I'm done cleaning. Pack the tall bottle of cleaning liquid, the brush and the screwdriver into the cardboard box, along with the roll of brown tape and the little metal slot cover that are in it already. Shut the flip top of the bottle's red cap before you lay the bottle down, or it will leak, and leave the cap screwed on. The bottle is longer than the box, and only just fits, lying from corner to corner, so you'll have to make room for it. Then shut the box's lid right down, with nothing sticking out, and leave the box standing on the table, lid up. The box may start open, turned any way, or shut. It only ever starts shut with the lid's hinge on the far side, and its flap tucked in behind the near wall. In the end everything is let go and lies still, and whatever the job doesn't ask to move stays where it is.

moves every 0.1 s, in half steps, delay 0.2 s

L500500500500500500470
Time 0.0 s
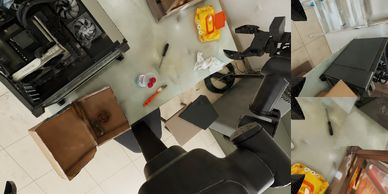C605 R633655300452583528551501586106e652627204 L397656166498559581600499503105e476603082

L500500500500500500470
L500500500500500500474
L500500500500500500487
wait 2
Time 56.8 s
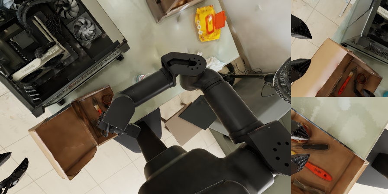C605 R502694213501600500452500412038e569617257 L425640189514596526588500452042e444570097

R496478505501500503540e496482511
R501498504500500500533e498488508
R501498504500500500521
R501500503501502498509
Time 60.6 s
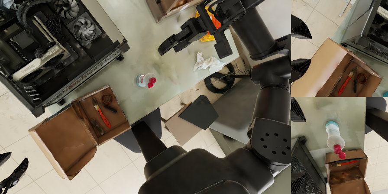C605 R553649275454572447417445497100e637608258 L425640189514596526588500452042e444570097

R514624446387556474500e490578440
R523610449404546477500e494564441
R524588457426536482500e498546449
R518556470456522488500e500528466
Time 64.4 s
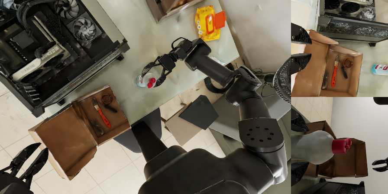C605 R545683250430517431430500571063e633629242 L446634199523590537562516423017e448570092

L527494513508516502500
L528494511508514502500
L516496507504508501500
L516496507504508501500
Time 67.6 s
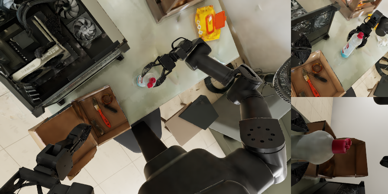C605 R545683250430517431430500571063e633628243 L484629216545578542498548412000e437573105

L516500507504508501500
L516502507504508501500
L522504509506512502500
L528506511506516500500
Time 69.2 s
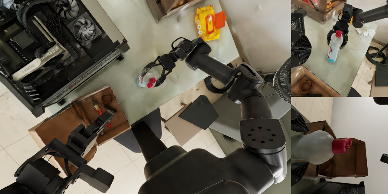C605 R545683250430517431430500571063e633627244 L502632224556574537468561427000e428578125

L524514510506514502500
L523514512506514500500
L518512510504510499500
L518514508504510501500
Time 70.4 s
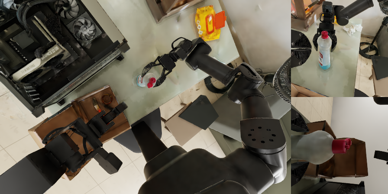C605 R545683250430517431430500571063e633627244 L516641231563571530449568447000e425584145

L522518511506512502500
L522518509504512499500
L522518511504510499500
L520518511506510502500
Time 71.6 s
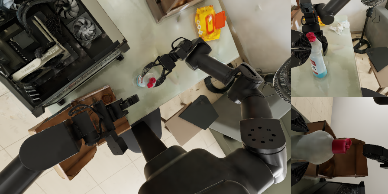C605 R545683250430517431430500571063e633627244 L528650236568570523437571468000e428591163

L513508506502506501500
L508508507504506501500
L507508504
L507508504502504501500
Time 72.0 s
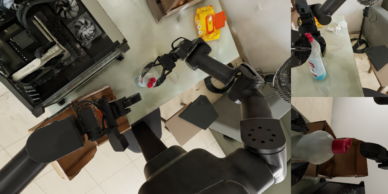C605 R545683250430517431430500571063e633627244 L531652237568570521436571473000e429592166

L509508505
L507506504502504501500
L506506502
L505506504502504501500
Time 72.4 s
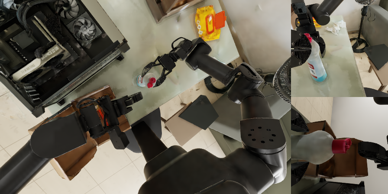C605 R545683250430517431430500571063e633627244 L533653238569570520435572475000e430593168

L505506504
L503504503502504501500
L504504501
L505504504
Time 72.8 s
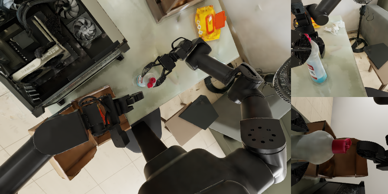C605 R545683250430517431430500571063e633627244 L534654238569570519434572478000e431594170

L505504504502502501500
L505506504
L504506501500504500500
L504506501
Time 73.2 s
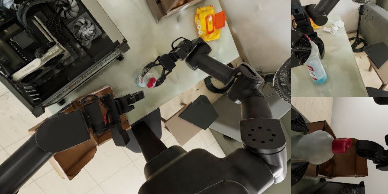C605 R545683250430517431430500571063e633627244 L535655239569570519433572480000e431594171

L503506503502502501500
L503502503
hold
hold
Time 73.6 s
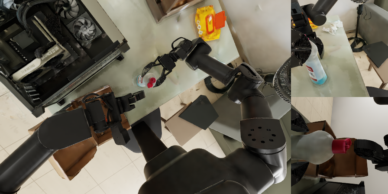C605 R545683250430517431430500571063e633627244 L535656239569570518433572481000e432595173

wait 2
L508514507
L517524512
L522530511
L521530513
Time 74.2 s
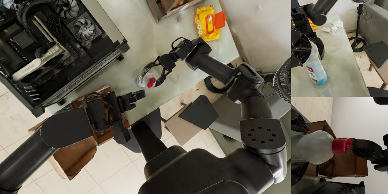C605 R545683250430517431430500571063e633627244 L537658240569570519433572481000e433596174

L517518514
L514506515
L510490514
L507476511
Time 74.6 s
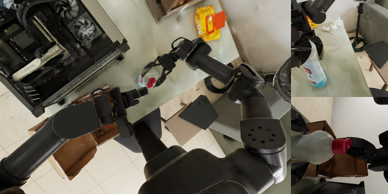C605 R545683250430517431430500571063e633627244 L540662243569570518433572481000e435598178

L508468509
L508468507
L511474510
L513478517
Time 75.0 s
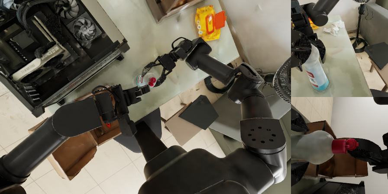C605 R545683250430517431430500571063e633627244 L542657245569570518433572481000e436597181

L516488522
L515496526
L515498524
L513498519
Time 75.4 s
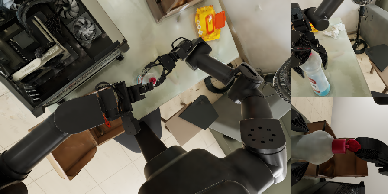C605 R545683250430517431430500571063e633627244 L545655249569570518433572481000e438596184

L510498516
L503500509
L503500509
L505498510
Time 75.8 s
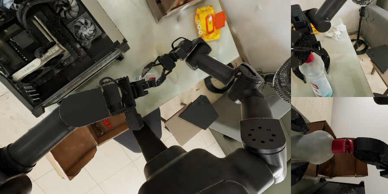C605 R545683250430517431430500571063e633627244 L547655252569570518433572481000e440596187

L508498509
L505498510
L505500510
L504498508
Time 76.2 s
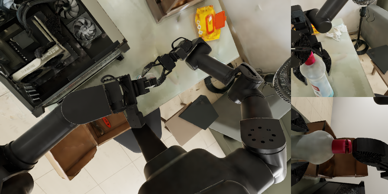C605 R545683250430517431430500571063e633627244 L548655253569570518433572481000e441597189

hold
hold
hold
hold
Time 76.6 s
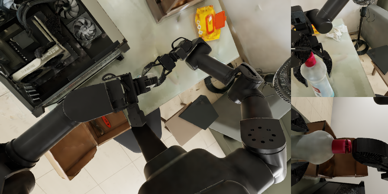C605 R545683250430517431430500571063e633627244 L549654254569570518433572481000e442597190

L499504502
L498510499
L500510500
L501512498
L501512498
L499512496
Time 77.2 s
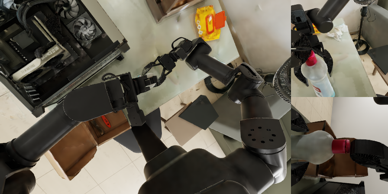C605 R545683250430517431430500571063e633627244 L549656255569570519433572481000e442597190

L499510496
L499510496
L500500500
hold
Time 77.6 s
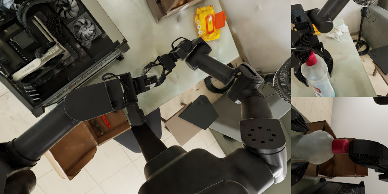C605 R545683250430517431430500571063e633627244 L549656255570569519433572481000e442597190

hold
hold
hold
L488468492
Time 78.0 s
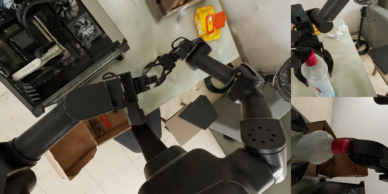C605 R545683250430517431430500571063e633627244 L549656255569570519433572481000e441596189

L477434486
L458438486
L448464485
L450482486
L475486492
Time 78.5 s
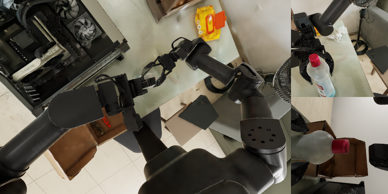C605 R545683250430517431430500571063e633627244 L541647252569570518433571481000e437592186

L481492494
L478492491
L475492494
L480492496
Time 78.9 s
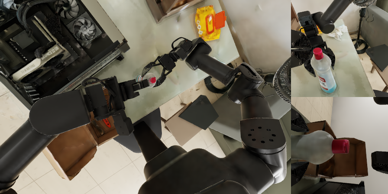C605 R545683250430517431430500571063e633627244 L535645250569570518433571481000e434590181

L485494495
L486496498
L488496498
L488496498
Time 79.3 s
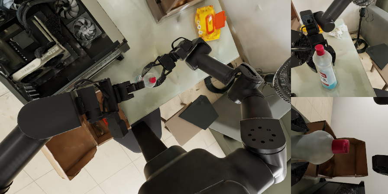C605 R545683250430517431430500571063e633627244 L532645249569570518433571481000e433589178

L488496498
L490496499
L494496500
L497496501
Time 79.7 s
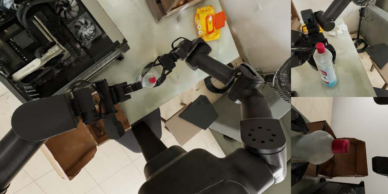C605 R545683250430517431430500571063e633627244 L530644248569570518432571481000e432589177

L500496500
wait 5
L492500499e496498492
L464498495503498505500e488492477
L425496490505496512500e481482456
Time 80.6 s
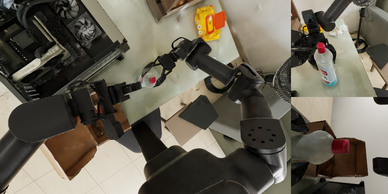C605 R545683250430517431430500571063e633627244 L529644248569570518433572481000e431588175

L391494479506496521500e474472437
L365490469507494525500e473464420
L344482456505494529500e475460402
L329476442506492533500e481460389
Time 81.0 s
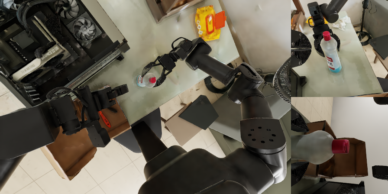C605 R545683250430517431430500571063e633627244 L505642242558578523424562481000e427582160

L324470428508490534500e492462375
L325468411505488535500e503466367
L331468399505486537500e516474366
L345466389503486535500e528482368
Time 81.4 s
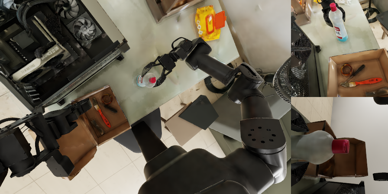C605 R545683250430517431430500571063e633627244 L473638229538588528413545478000e426577140

L362468381502486534500e538492376
L380474383500486532500e547500387
L401478386501486528500e552506399
L420482396501488523500e551510414
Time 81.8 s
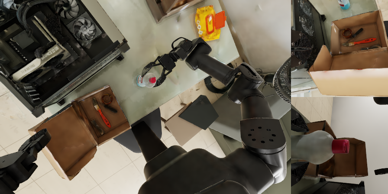C605 R545683250430517431430500571063e633627244 L445632205513594532407523470000e432574115

L441486411500490521500e544512435
L458492436499492515500e534510454
L477496461499494508500e521506475
L490498484e507502492
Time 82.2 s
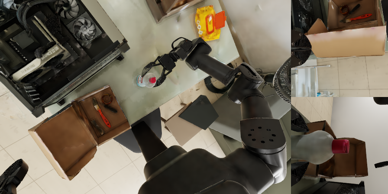C605 R545683250430517431430500571063e633627244 L432629187498595532408510463000e440576101

hold
hold
hold
hold
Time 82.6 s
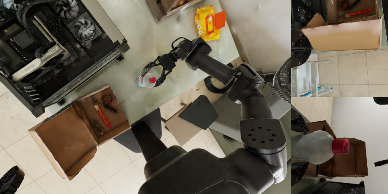C605 R545683250430517431430500571063e633627244 L431629185496595532408509462000e442576099

L496520499494500498500e493496508
L487570489480496496500e482492522
L480626472465492493500e471492537
L484658453457492490500e466496546
L492652441460496493500e471500543
L498606449472498495500e482502530
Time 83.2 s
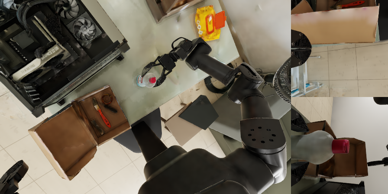C605 R545683250430517431430500571063e633627244 L427650181498599512410504457000e438575104

L502546473487498496500e491502514
L500512494
hold
hold
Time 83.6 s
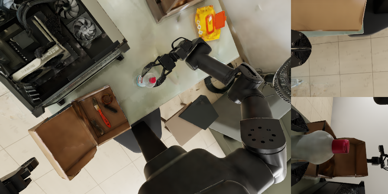C605 R545683250430517431430500571063e634627244 L427663174500600500410500456000e435575108

hold
R500462500
R500424500
R502402501
R501402496
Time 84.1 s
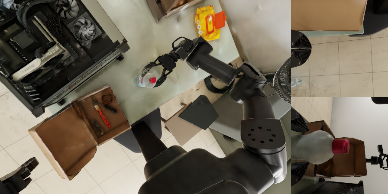C605 R544676251429517431430500572063e638623245 L427663174500600500410500456000e435575109

R501442496
R503480497
hold
hold
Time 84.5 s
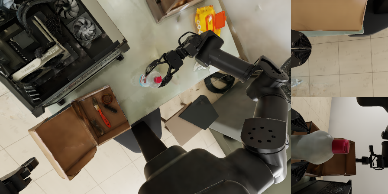C605 R545664250430517431430500571063e645615247 L427663174500600500410500456000e435575109

hold
R494496494504496501490e497500503
R476486476513484506490e486502512
R455472452527470515490e471506524
R439456430543454524490e455506536
R436452418554444528490e443502545
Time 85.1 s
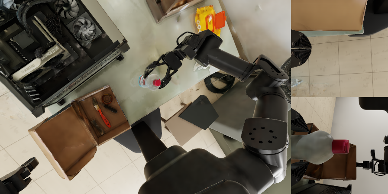C605 R541662245437522426423491563063e641615250 L427663174500600500410500456000e435575109

R439452417563436533490e432494554
R449460423570432536490e426484558
R460468436575432535490e424472559
R469476454575436535490e427464556
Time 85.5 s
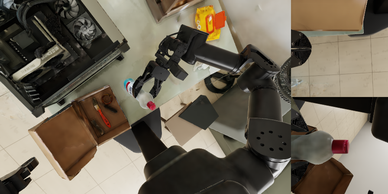C605 R530656229465547419411456513063e630614258 L427663174500600500410500456000e435575109

R474484470569442533490e433458550
R480488485560452528490e443458540
R485490493546462519490e457464530
R492492498528476511490e471476518
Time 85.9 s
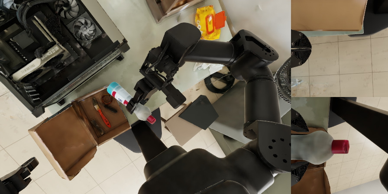C605 R525654223481577439429447455063e618608268 L427663174500600500410500456000e435575109

R496496501513490506490e487490506
hold
hold
hold
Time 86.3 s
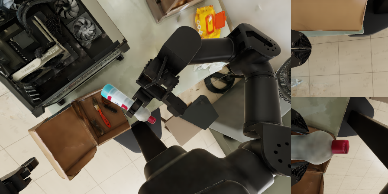C605 R524653222482583448437450441063e613604271 L427663174500600500410500456000e435575109

hold
R495510496503498499490e489504501
R482542486515494494490e460514502
R464578474529490488490e422524500
R450594461540486488490e392530494
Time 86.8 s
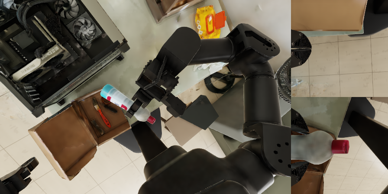C605 R522659221486588454437456436063e606606270 L427663174500600500410500456000e435575109

R440596453549484491490e373528484
R433584449554482496490e364524473
R431562446551482504490e369516464
R434540449547484511490e385510458
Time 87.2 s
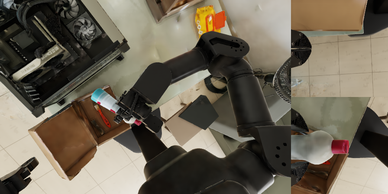C605 R508677213492599487443485419063e585611267 L427663174500600500410500456000e435575109

R447522457538488512490e411504463
R468508471523492507490e444500473
R487502489510496503490e477498488
R496502501
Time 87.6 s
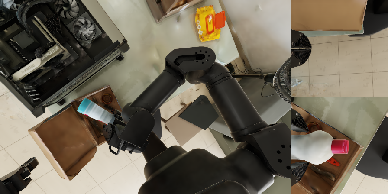C605 R499681206485599507450499414063e571612262 L427663174500600500410500456000e435575109

R499502504
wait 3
R495534503500502500490e501512492
R491612501498504499490e504536476
R505676497e507556460
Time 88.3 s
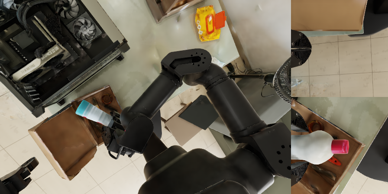C605 R498683207484598509450500414063e569614259 L427663174500600500410500456000e435575109

R524658497502498494490e508550463
R523578495502498494490e505526478
R508518494
R499500496
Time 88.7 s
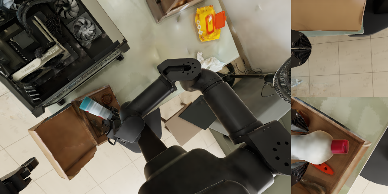C605 R499709207485599509449501414063e570621255 L427663174500600500410500456000e435575109

hold
R501500496
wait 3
R501502498
R501506498
R501508498
R500508500
R500508500e509516490
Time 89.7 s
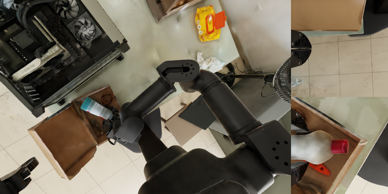C605 R499710206486599509449500414063e570622254 L427663174500600500410500456000e435575109

R500508500e512520489
R502508501
R501508503
R501510504
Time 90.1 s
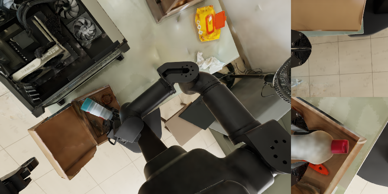C605 R499711205486599508450500414063e571624252 L427663174500600500410500456000e435575109

R501510503
R501510503e509514490
R500500500
R500500500500500500490
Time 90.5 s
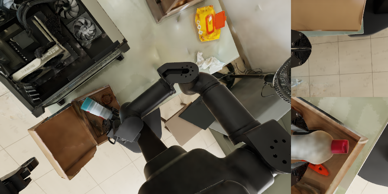C605 R499712206485598509450500414063e571625251 L427663174500600500410500456000e435575109

hold
hold
hold
R501502503500500500514
R501502503500500500514
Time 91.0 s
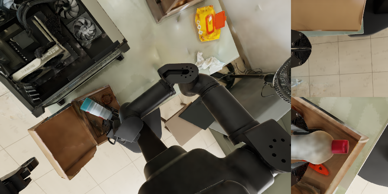C605 R498712206485598509450500414063e572626251 L427663174500600500410500456000e435575109

R501502503500500500512
R499500502500500500505
hold
hold
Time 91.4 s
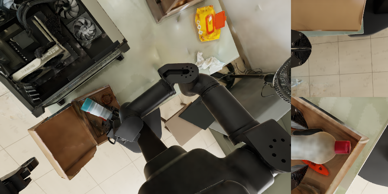C605 R499712206485598509450500414075e572626251 L427663174500600500410500456000e435575109

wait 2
R500480500
R500458500
R498428499
R499412502
